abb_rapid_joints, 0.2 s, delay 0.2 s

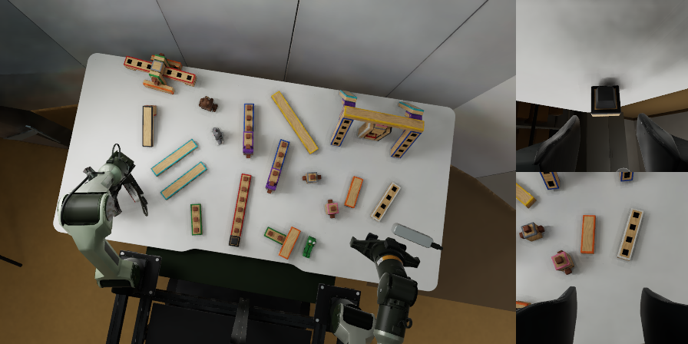R joints -8 52 -38 0 52 0, 216 -334 239, 44 -4 -90, -13 -99 -2, 45. L joints 9 117 -47 40 60 23, 167 465 48, -51 49 -71, -69 -72 0, 49. Camera 210 -23 1295, 11 2 -99, 18 -98 0
T_ROB_R: MoveAbsJ [-8.3,52.5,-38.0,0.4,52.1,-0.2], vmax, fine, tool0;
T_ROB_R: g_MoveTo 45.4;
T_ROB_L: MoveAbsJ [9.0,116.8,-46.5,39.5,60.2,23.0], vmax, fine, tool0;
T_ROB_L: g_MoveTo 48.6;

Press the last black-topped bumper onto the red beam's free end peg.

T_ROB_R: g_MoveTo 46.5;
T_ROB_L: MoveAbsJ [10.5,118.0,-45.5,41.2,58.3,21.7], vmax, fine, tool0;
T_ROB_L: g_MoveTo 48.5;
